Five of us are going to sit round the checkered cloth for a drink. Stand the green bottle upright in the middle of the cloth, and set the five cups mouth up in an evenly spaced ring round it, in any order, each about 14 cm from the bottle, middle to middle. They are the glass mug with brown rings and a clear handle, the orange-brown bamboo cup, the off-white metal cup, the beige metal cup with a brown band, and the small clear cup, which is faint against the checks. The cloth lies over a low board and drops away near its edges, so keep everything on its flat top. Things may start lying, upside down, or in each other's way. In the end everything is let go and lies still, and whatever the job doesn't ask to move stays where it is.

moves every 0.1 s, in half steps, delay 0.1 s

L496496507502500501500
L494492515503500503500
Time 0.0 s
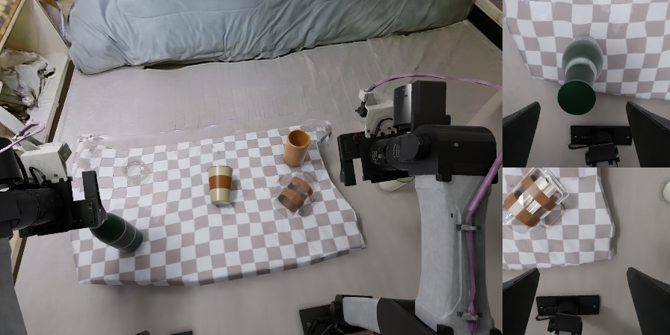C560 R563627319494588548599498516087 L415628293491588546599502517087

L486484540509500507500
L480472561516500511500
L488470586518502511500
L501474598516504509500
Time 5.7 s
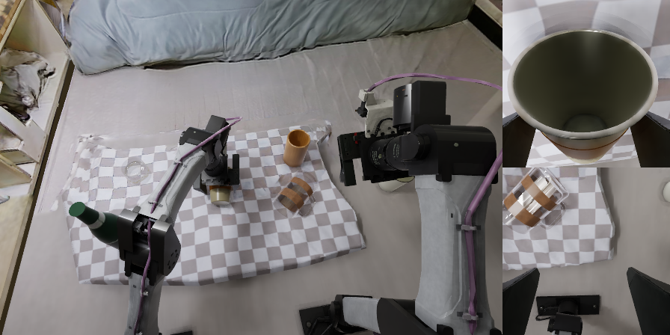C560 R563627319494588548599498516087 L478686334507599512600492503087

L501484498506500500500
L501478498
L501474498506500500500
L501474498507500498500
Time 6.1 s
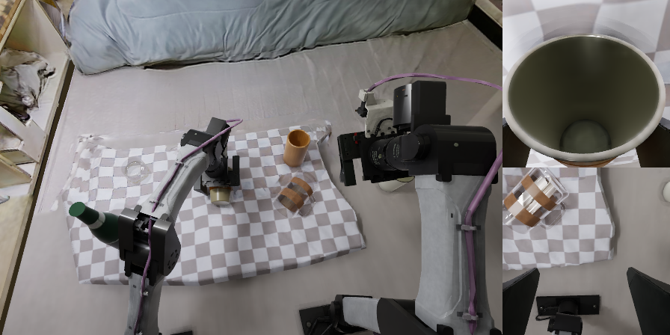C560 R563627319494588548599498516087 L478687334507599512600492503087

L501474498506500500500
L501474498
L501476498
L501476498
L501474498
L501476498
L501476498
L501474498
L501474498
L501474498
L501474498
L501476498
L501476498
L500478500
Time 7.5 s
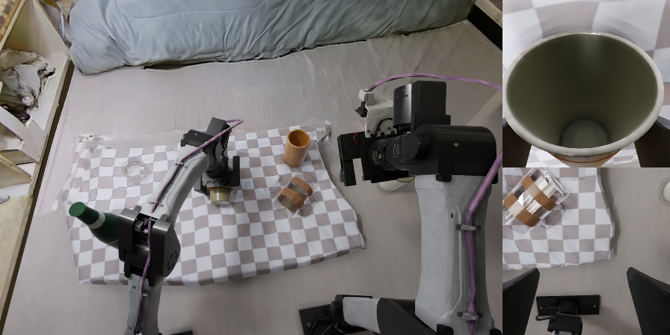C560 R563627319494588548599498516087 L478687334507599512600492503087

L499482502
L498486501
L499486502
L498486501
L498486501
L498486499
L498486499
L500492500502500501460
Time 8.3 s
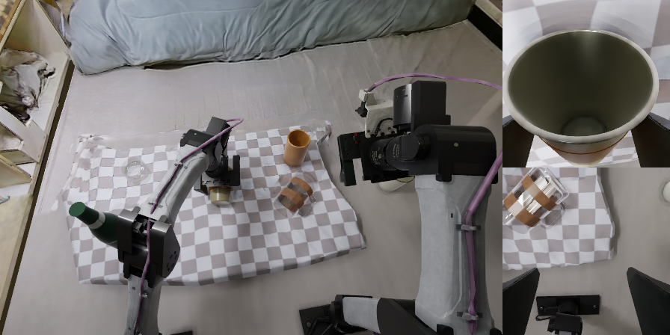C560 R563627319494588548599498516087 L478686334507599513600492503087

L500500500500500500460
L500498500500500500460
L499498502500500500460
L499498502500500500460
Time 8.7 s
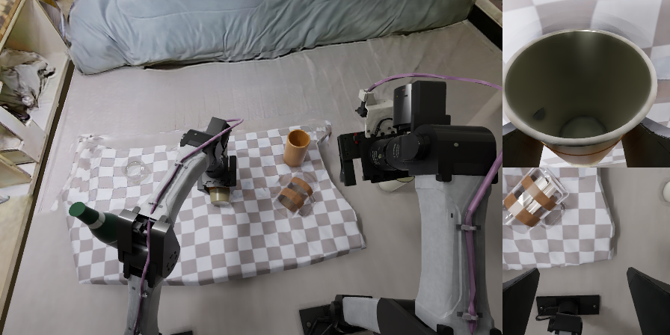C560 R563627319494588548599498516087 L478686334507599513600492503066

L499498502500500500460
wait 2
L499490502
L501484502
L503472505
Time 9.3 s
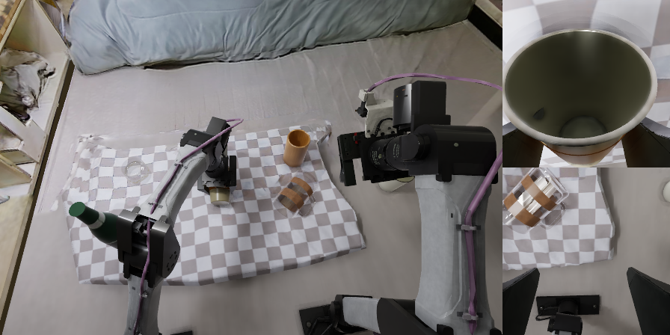C560 R563627319494588548599498516087 L478685334507599513600492503066

L502466507
L496460513510500501490
L490460522518502501490
L475454530532502505490
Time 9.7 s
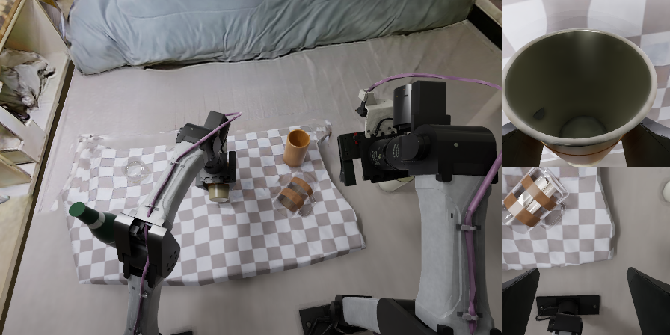C560 R563627319494588548599498516087 L478680334507599514600492503066

L466436540548502507490
L450424544559502511490
L440424549566500515490
L431442551565496521490
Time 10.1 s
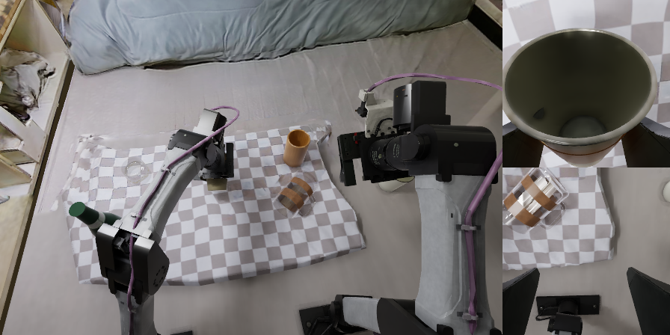C560 R563627319494588548599498516087 L476673342507591541600492501066

L423462551560492523490
L420480548555488526490
L419484541553484526490
L418484531551482525490
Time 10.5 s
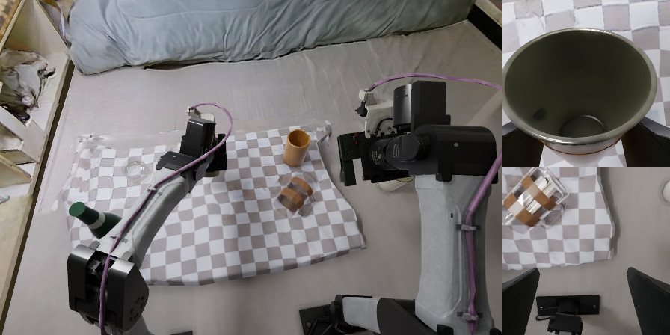C560 R563627319494588548599498516087 L469668354498566575600499503066

L418478524552478523490
L415478515550476523490
L413482506548474522490
L412488494543472518490
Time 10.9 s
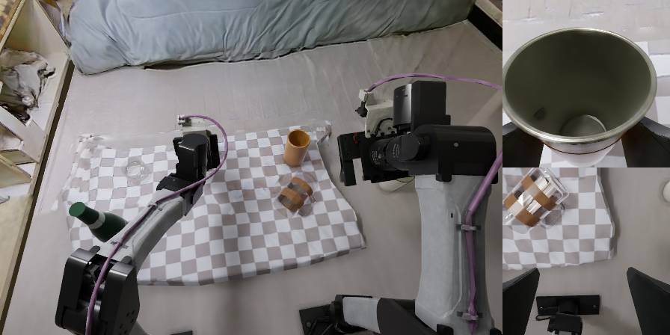C560 R563627319494588548599498516087 L461666360487538592599502513066

L413492485541470518490
L416498482537468515490
L418504481534468512490
L423522478526470512490
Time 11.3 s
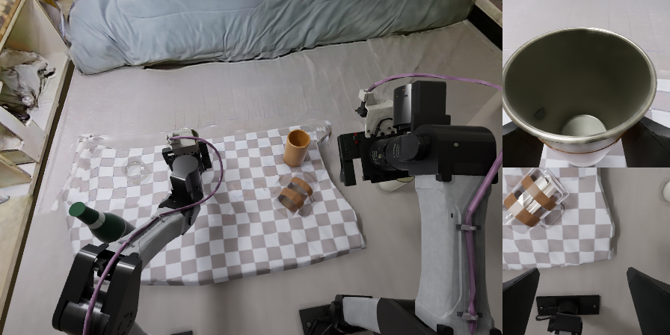C560 R563627319494588548599498516087 L453662359475513596597499525066

L427548479518472511490
L438566478507476510490
L443564480504480509490
L453562482497484510490
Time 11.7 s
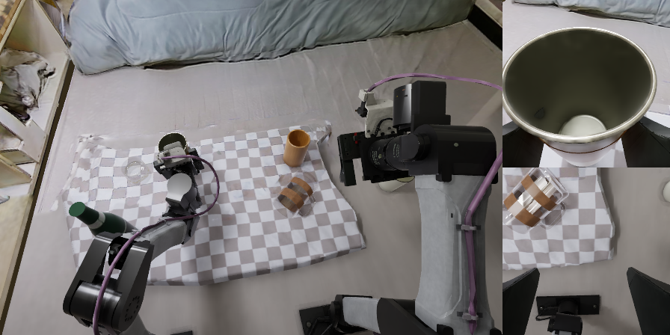C560 R563627319494588548599498516087 L444665357463495593593493537066

L461564485493486509490
L470568489489490509490
L476570491485494510490
L479558492485496508490
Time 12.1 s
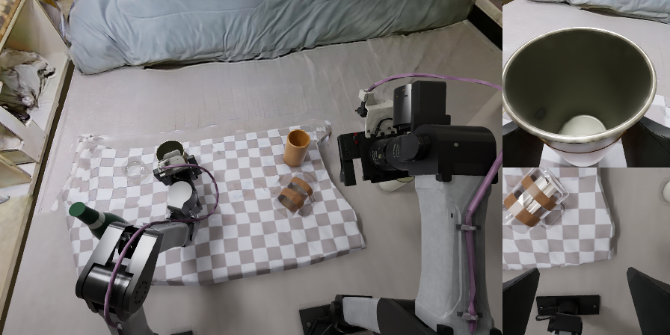C560 R563627319494588548599498516087 L442672356459495591591496540066

L479546492488496507490
L481534494492496506490
L481530494492496506490
L481528494492496506490
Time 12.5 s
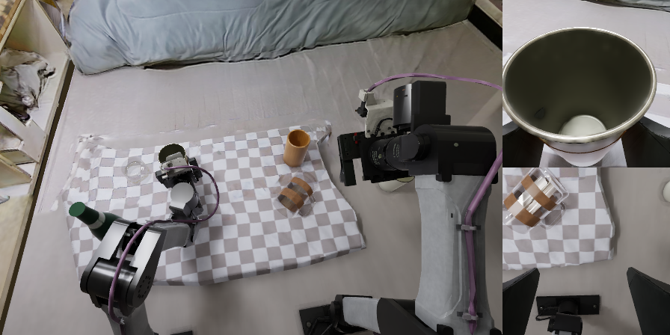C560 R563627319494588548599498516087 L442675355459497591591497540066

L481522494494496507490
L481522494494496507490
L481522494494496507490
L481522494494496507490
L481522494494496505490
L483520493494496505490
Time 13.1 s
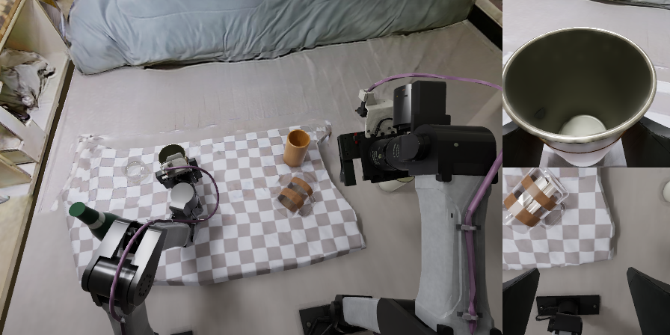C560 R563627319494588548599498516087 L441675355459497591591498541066

L487516494495498503490
L487516494495498503490
L487516494
L488514497
L488514497
L488514497
L488514497
L488514497
L488514497
L491514495
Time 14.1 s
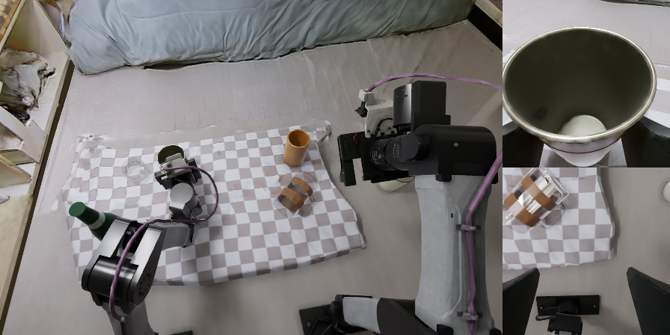C560 R563627319494588548599498516087 L440676355458498591591499542066

L495510496
L499504498
hold
hold
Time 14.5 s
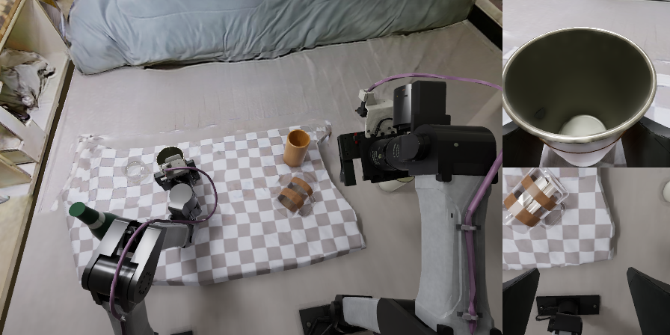C560 R563627319494588548599498515087 L439678355458499591591500542066

L500502500499500502522
L500502500499500502522
L500502500499500502519
hold
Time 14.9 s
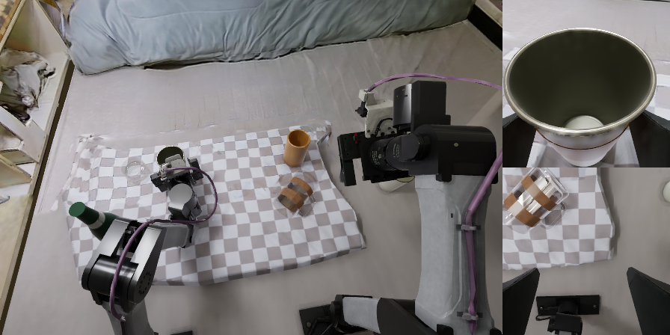C560 R563627319494588548599498515087 L439677355458499591591501542086

hold
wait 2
R498502501499496498500 L504502493
R496506501497490495500 L508500488
R488514505495476488500 L513496475
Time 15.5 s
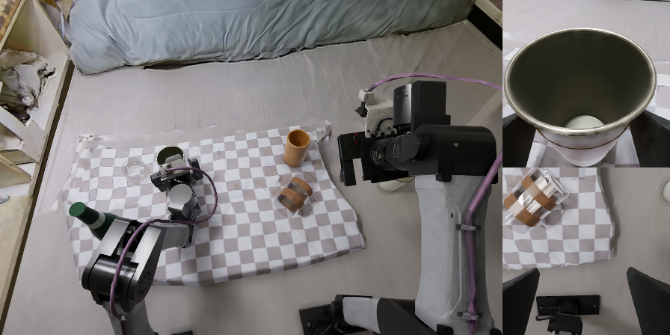C560 R563627319494588548599498516087 L439678354458499591591501542086

R479522507492462483500 L519488464
R473534509487446473500 L529474450
R470542510485432466500 L539454445507502498500
R468548511482420460500 L538426448507504498500
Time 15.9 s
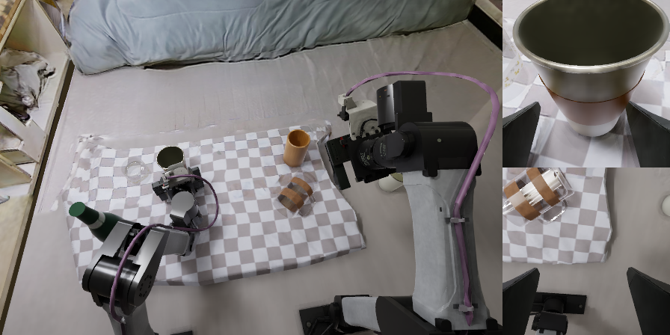C560 R559630320492590544593491535087 L441682348457503590590505543086

R469550512481414457500 L532412455504504499500
R469550512482410455500 L523398457498506501500
R469550512482408455500 L521390454493508502500
R468550511479408457500 L516384451491510504500
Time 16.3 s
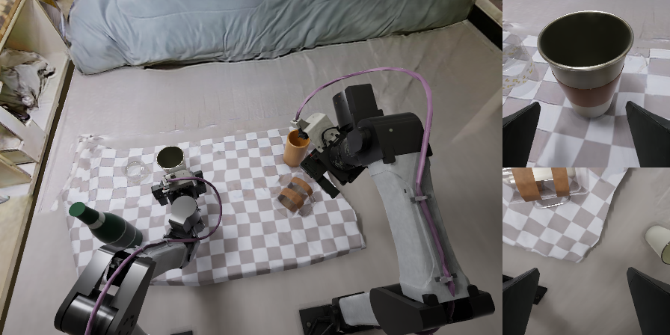C560 R552638322494594532567480572087 L444672340459507591591509540086

R468550511479406457500 L514382450493514502500
R467550513479406458500 L513386454491516502500
R467550513479406458500 L515382461492520500500
R467548513479406458500 L517376470493522496500
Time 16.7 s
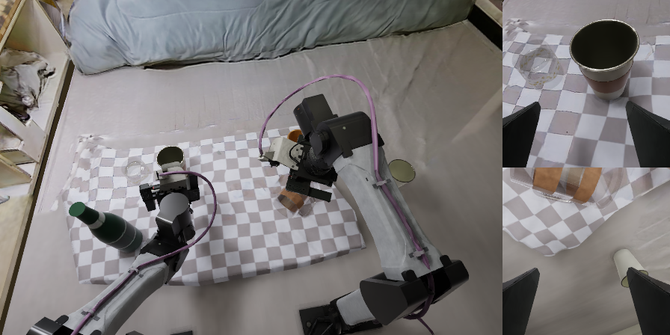C560 R544646324502598520516480597087 L443659329462521590592521533086

R467548513479404458500 L514374473493524494500
R467546513476406460500 L510378472490524491500
R467544513476406460500 L503380470486522490500
R467544513478412462500 L500380465487522488500
